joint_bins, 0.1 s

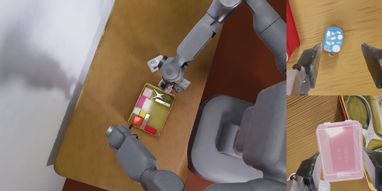R joints -145 -56 84 98 -4 5 -55, 418 -125 99, 0 0 -100, 33 95 0, 49. L joints -43 -74 123 -74 30 -42 12, 535 197 81, 0 -1 -100, 25 97 -1, 48. Camera 445 180 1448, 5 -16 -99, -95 -31 0

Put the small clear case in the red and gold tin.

125 113 132 121 131 127 125 112 128 128 128 128 128 128 128 142
